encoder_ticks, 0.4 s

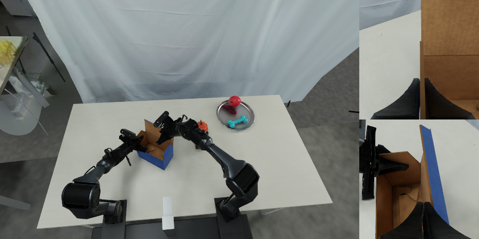R joints 15 93 -84 9 48 -12, 309 38 268, 39 50 -78, 78 -63 -1, 0. L joints -11 82 -29 56 -26 -41, 345 162 145, 75 -44 -49, -50 -86 0, 3. Camera -149 -11 1054, 56 -4 -83, -3 -100 3
2219,3102,1090,2150,2593,1910,0,1928,2978,1723,2689,1748,1579,3

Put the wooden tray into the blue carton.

2100,3159,1059,2243,2598,1742,0,1928,2978,1723,2689,1748,1579,0
